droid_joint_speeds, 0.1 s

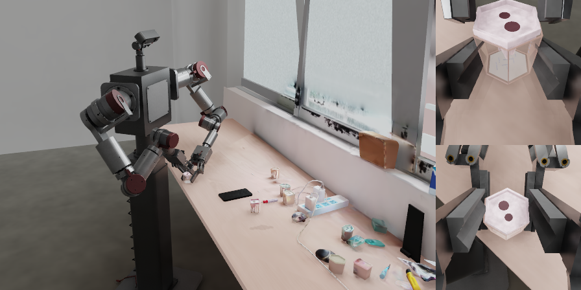R joints 125 -81 -127 -115 46 87 -8, 171 0 60, 10 67 -74, 99 -14 1, 38. L joints 64 68 -20 -104 -53 33 26, 170 0 17, -14 -84 -53, -99 17 0, 39. Camera 934 -1679 869, -32 88 -34, 94 34 0

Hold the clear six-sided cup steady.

[0.00, 0.00, 0.00, 0.00, 0.00, 0.01, 0.00, 0.38, 0.00, 0.00, 0.00, 0.00, 0.00, 0.00, 0.00, 0.59]
